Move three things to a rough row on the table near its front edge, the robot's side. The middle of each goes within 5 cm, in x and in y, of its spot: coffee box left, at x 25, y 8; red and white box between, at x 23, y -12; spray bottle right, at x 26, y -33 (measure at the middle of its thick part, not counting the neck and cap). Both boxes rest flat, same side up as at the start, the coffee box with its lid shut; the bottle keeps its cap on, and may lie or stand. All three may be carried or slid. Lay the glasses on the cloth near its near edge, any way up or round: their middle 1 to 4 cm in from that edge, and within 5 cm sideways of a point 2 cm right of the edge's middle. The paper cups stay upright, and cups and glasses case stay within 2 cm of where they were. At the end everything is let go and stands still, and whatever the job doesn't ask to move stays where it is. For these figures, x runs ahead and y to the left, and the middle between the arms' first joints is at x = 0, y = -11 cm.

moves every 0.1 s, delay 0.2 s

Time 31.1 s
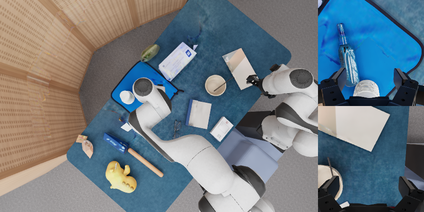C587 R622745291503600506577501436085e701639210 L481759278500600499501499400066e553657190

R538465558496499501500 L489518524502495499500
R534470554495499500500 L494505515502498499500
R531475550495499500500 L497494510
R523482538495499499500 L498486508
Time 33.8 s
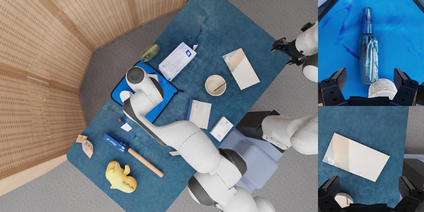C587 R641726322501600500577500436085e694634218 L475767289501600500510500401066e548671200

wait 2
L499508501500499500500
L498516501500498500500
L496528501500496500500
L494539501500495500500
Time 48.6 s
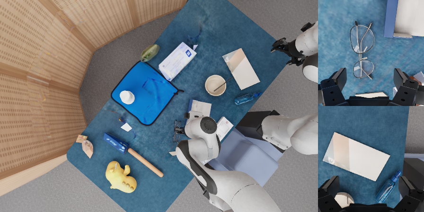C587 R640726322500600500577500436085e694634218 L532772229483597484598515486066e580632162

L491505506
L494504505
L498502504
hold
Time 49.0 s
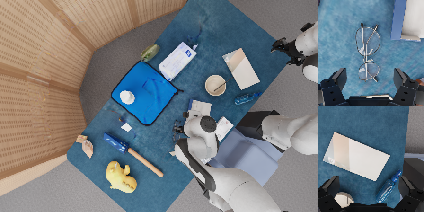C587 R640726322500600500577500436085e694634218 L530774230480597484597518486066e579632164

L501498500
L501497499
L501497498
L501497498
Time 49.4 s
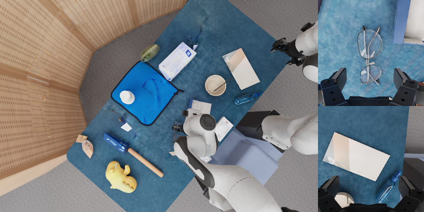C587 R640726322500600500577500436085e694634218 L529775231479596484597518485066e579633166

L501497498
L502497498
L502497498
L502497498
L501497498
L501497498
L501497498
L501498498
L501499497
L502500497
L502501497
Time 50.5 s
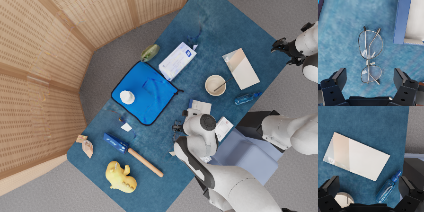C587 R640726322500600500577500436085e694634218 L529774232479597484597518485066e579633165

L501501498
hold
hold
hold
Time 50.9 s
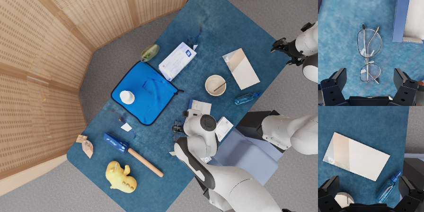C587 R640726322500600500577500436085e694634218 L529774231480597484597518485066e579633165

hold
L498506498501499500500
L496513496501497500500
L493524494501496499500
L491534494501496499500
L489540496
L489543497
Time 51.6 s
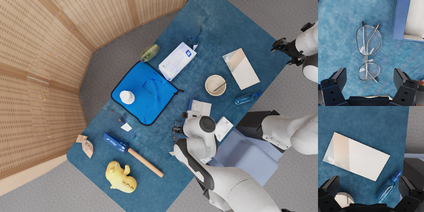C587 R640726322500600500577500436085e694634218 L529776229480597484598518488066e578633165

L489541500
L490536501
L490531502
L489527503
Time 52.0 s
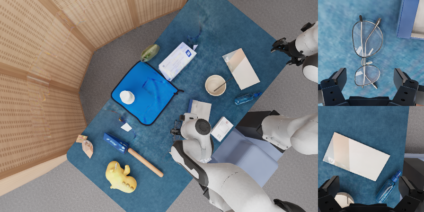C587 R640726322500600500577500436085e694634218 L528784226482597484598517489066e576635171

L489521505
L490516506
L490513507
L490511508
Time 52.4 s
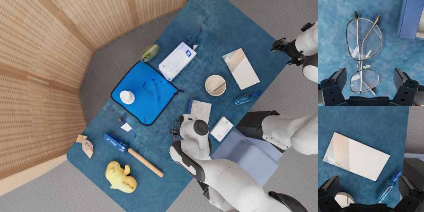C587 R640726322500600500577500436085e694634218 L528789225482597483598516489066e574637175

L490511508
L490511507
L492511506
L495510503
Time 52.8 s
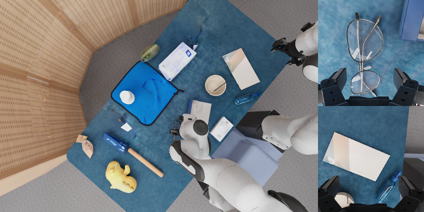C587 R640726322500600500577500436085e694634218 L527789226482597484598517490066e574638176

L498507502
L500503501
hold
L502497501
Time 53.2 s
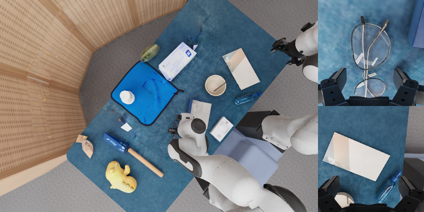C587 R640726322500600500577500436085e694634218 L525793227481597483598517490066e572640179

L501497501
L502495501
L503494501
L503494501
L503494501
L503494501500500501460
L503494501500500501460
L502494501500500500460
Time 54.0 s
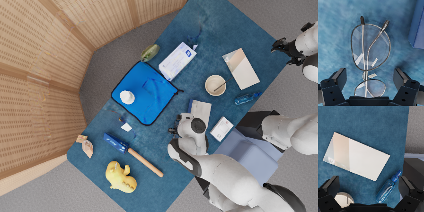C587 R640726322500600500577500436085e694634218 L525793227481597483598517490065e572640179

L501494499500500500460
L500495497500500500476
L500496496500500500486
L501497496499500500487
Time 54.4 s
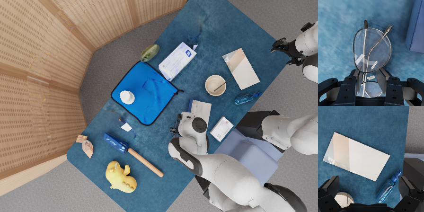C587 R640726322500600500577500436085e694634218 L525792228480597484598518489022e573640179

L502498495499500500488
L503499495499500499489
L504499495499500499489
L504499495499500499489
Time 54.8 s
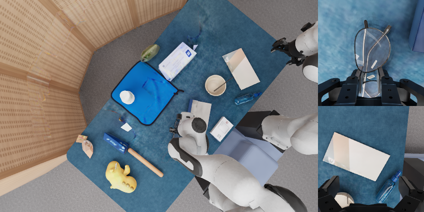C587 R640726322500600500577500436085e694634218 L525792228480597484598518490019e573640179

L504499495
L504499495
L504499496
L504500496
L504500497
L503500497
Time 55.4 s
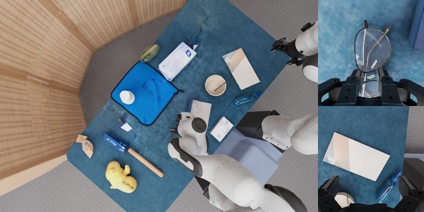C587 R640726322500600500577500436085e694634218 L525791228480597484598518490019e573640179

L503500497
L503500498
L503500498
L503500498
L503500498
L502500499
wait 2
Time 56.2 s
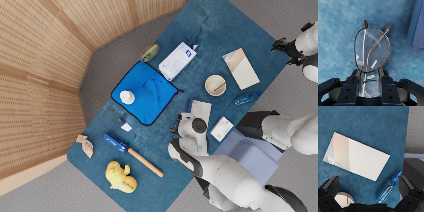C587 R640726322500600500577500436085e694634218 L525791227481597483598518490019e573639178

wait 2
L502493503
L503486504
L505472509
L505459516
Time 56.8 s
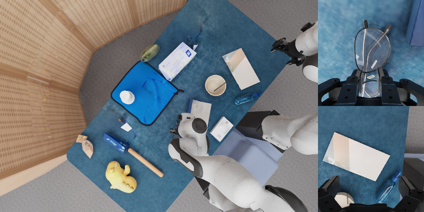C587 R640726322500600500577500436085e694634218 L525791226481597483598518489019e573639178

L497455531502505500490
L488456545502511500490
L474466560502516501490
L464477570502519501490
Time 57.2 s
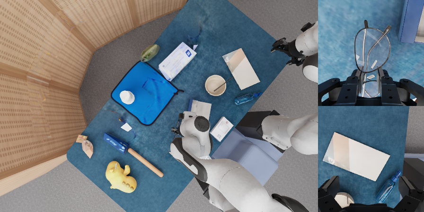C587 R640726322500600500577500436085e694634218 L527783229481597482598517486019e575636173

L458487576501521501490
L455496579500521500490
L455508576499520500490
L456517572499520500490
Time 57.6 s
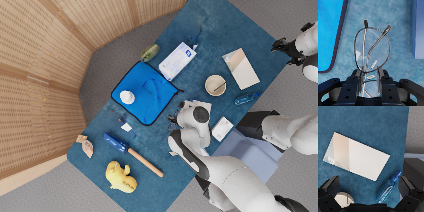C587 R640726322500600500577500436085e694634218 L519773245477597489592518466019e575637174

L464528559499514500490
L471534548500509500490
L479535535501504500490
L485532527
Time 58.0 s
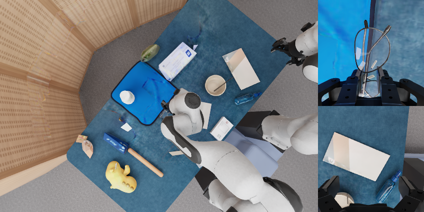C587 R640726322500600500577500436085e694634218 L509775261475597492584518448019e571644184

L488522521
L490513517
L490505516
L491502515503500500490
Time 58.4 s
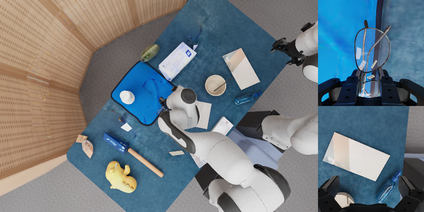C587 R640726322500600500577500436085e694634218 L507783265475596492582517446019e568649191

L491502515
L492503514
L492504513
L494505509
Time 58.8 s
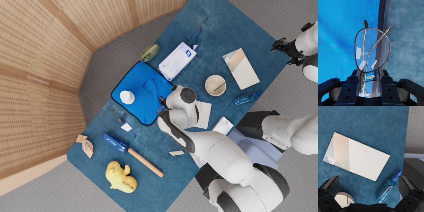C587 R640726322500600500577500436085e694634218 L506783266475596492582517446019e567650192

L497505505
L500503502
hold
L502498500
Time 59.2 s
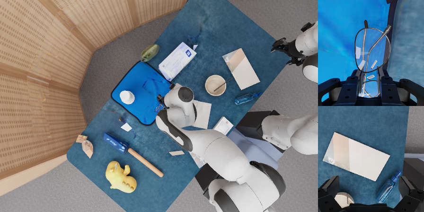C587 R640726322500600500577500436085e694634218 L504784269475597494582518446019e566652193

L501497499
L501497499
L501497498
L501497498
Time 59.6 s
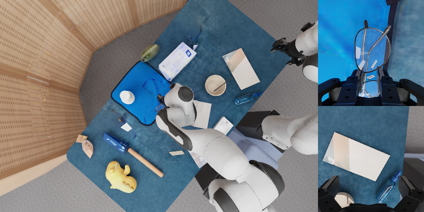C587 R640726322500600500577500436085e694634218 L504785269475597494582518446019e566652194

L501497498
L501497498
L501497498
L501497498
L501497498
L501498498
L501498498
L501499497
L501500497
L501500497
L501500497
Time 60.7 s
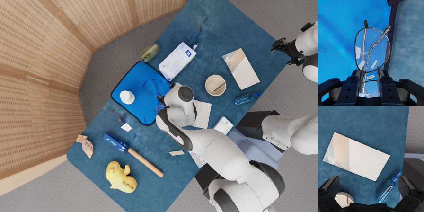C587 R640726322500600500577500436085e694634218 L504784269475597495582518446019e566652193

L501500497
L501500498
hold
hold
hold
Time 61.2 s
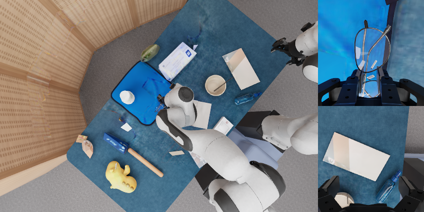C587 R640726322500600500577500436085e694634218 L504784269475597494582518446019e566652193

L500508500
L500515500
L500519501
L499521503
L497521505
L496520507
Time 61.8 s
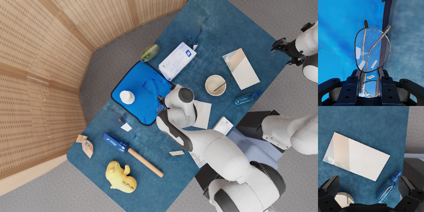C587 R640726322500600500577500436085e694634218 L505785267476597493582517446019e566652193

L496517508
L496514508
L496512509501499501517
L496511509501499501517
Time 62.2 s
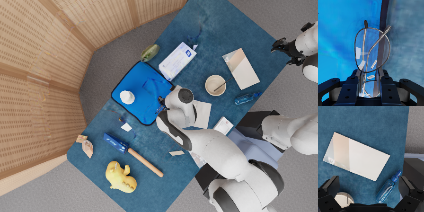C587 R640726322500600500577500436085e694634218 L505788266476597493582516446019e566653194

L496511509501499501517
L496511509501499501507
L495510509
L496508508
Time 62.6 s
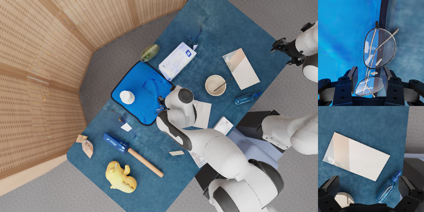C587 R640726322500600500577500436085e694634218 L506789266476597493582516445036e566653194

L497507506
L498506504
L499506503
L499505502
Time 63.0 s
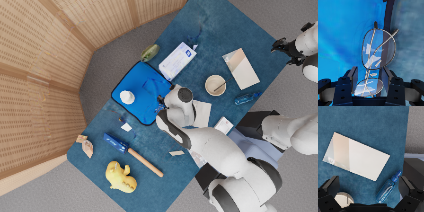C587 R640726322500600500577500436085e694634218 L505789268475597493582517446035e565654196

L500502501
L500498500504501497500
L500494500508502495500
L500493498512503492500
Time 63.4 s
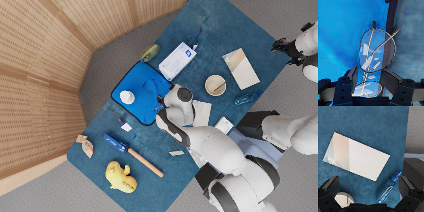C587 R640726322500600500577500436085e694634218 L504792269475597493583518447035e564656197

L501493494515505489500
L503492490515506488500
L504489488515506488500
L506486487512505491500
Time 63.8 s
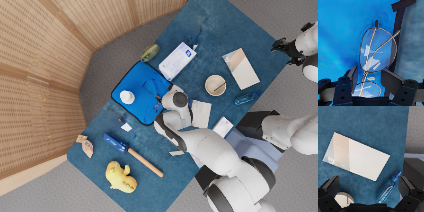C587 R640726322500600500577500436085e694634218 L503793272481598506583519448035e561656195

L507484488509505493500
L509483489505504496500
L510484490502504498500
L511485490500504499500
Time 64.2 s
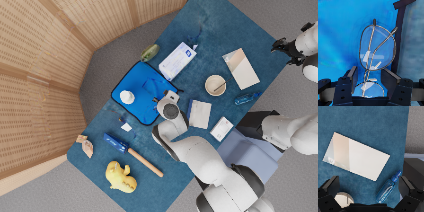C587 R640726322500600500577500436085e694634218 L502793271490598519584518449035e553656190

L511486490500504499500
L511487490500504499500
L510489490500503499500
L507491490
